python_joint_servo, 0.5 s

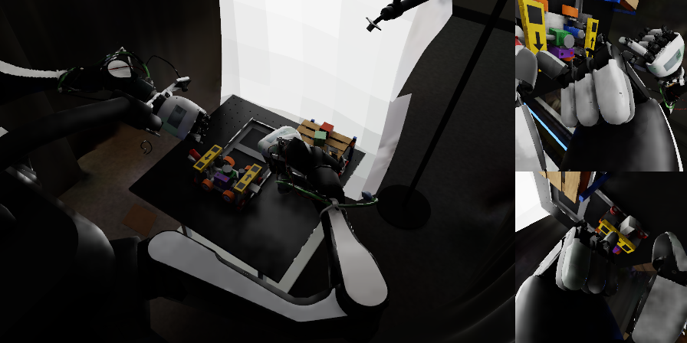R joints -7 -42 49 44 -26 -127, 389 -148 133, -28 22 -93, -63 -77 1, 49, tips 35 108 72, 37 34 78, 23 74 6, 39 72 -7, 54 70 -19. L joints 12 -43 52 111 -46 8, 393 117 141, 0 -1 -100, -5 -100 1, 0, tips 36 -86 69, 35 -60 71, 19 -74 13, 34 -73 -1, 49 -73 -14. Camera -164 -429 899, 55 34 -77, 53 -85 0
right.servo_j([-0.122, -0.731, 0.861, 0.763, -0.458, -2.210])
right.gripper.move(0.049)
right.move_thumb(0.035, 0.108, 0.072)
right.move_index(0.037, 0.034, 0.078)
right.move_middle(0.023, 0.074, 0.006)
right.move_ring(0.039, 0.072, -0.007)
right.move_little(0.054, 0.070, -0.019)
left.servo_j([0.216, -0.759, 0.912, 1.933, -0.805, 0.138])
left.gripper.move(0.000)
left.move_thumb(0.036, -0.086, 0.069)
left.move_index(0.035, -0.060, 0.071)
left.move_middle(0.019, -0.074, 0.013)
left.move_ring(0.034, -0.073, -0.001)
left.move_little(0.049, -0.073, -0.014)

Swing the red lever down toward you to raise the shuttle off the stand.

right.servo_j([-0.144, -0.664, 0.830, 0.782, -0.421, -2.233])
right.gripper.move(0.056)
right.move_thumb(0.035, 0.107, 0.072)
right.move_index(0.037, 0.035, 0.078)
left.servo_j([0.216, -0.759, 0.910, 1.936, -0.805, 0.138])
left.move_little(0.048, -0.073, -0.014)
